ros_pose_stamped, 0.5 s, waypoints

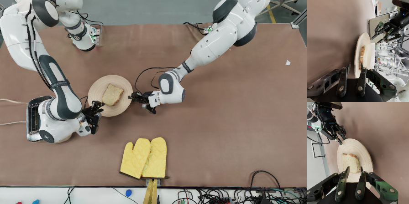R 559 -303 92, -59 29 -75, 68 -33 -66, 38. L 484 -132 47, -13 -88 -45, -8 -45 89, 36. Camera 827 29 938, -33 -2 -94, 0 100 -2
right_pose: {position: {x: 0.5589, y: -0.3028, z: 0.0919}, orientation: {x: -0.793, y: -0.498, z: 0.185, w: 0.299}}
right_gripper: {position: 0.0381}
left_pose: {position: {x: 0.4835, y: -0.1316, z: 0.0467}, orientation: {x: 0.850, y: -0.067, z: -0.037, w: 0.521}}
left_gripper: {position: 0.0365}

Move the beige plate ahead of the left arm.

right_pose: {position: {x: 0.6080, y: -0.3446, z: 0.1399}, orientation: {x: -0.823, y: -0.477, z: 0.157, w: 0.266}}
right_gripper: {position: 0.0383}
left_pose: {position: {x: 0.4825, y: -0.1449, z: 0.0357}, orientation: {x: 0.856, y: -0.068, z: -0.044, w: 0.511}}
left_gripper: {position: 0.0363}
